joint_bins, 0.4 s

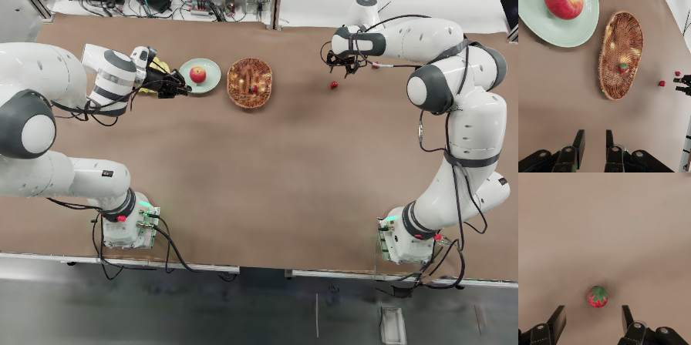R joints 24 35 -5 -94 4 130 39, 642 -286 85, -1 0 -100, -37 -93 0, 60. L joints -1 -18 -12 -156 -77 138 27, 416 327 210, 23 -67 -71, 28 -65 71, 23. Camera -263 25 1120, 37 1 -93, 6 -100 1

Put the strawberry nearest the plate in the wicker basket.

130 148 127 130 131 146 141 181 128 128 128 128 128 128 128 70
